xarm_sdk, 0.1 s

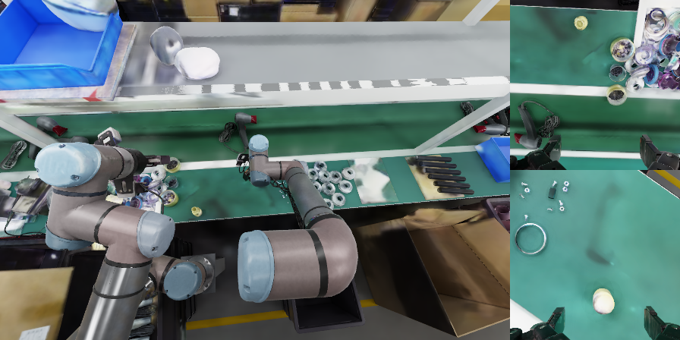R 451 -97 74, 0 0 -100, -57 82 1, 88. L 380 274 419, 48 2 -88, -3 100 0, 87. Camera 75 -23 973, 41 -8 -91, -9 -100 4
right.set_servo_cartesian([451.1, -97.2, 73.7, 179.7, -0.1, -145.2])
right.set_gripper_position(850)
left.set_servo_cartesian([379.7, 274.3, 419.4, 179.8, 28.7, -178.4])
left.set_gripper_position(843)

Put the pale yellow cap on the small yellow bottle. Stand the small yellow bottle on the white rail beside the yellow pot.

right.set_servo_cartesian([450.4, -96.0, 71.5, 179.8, -0.4, -144.9])
left.set_gripper_position(850)
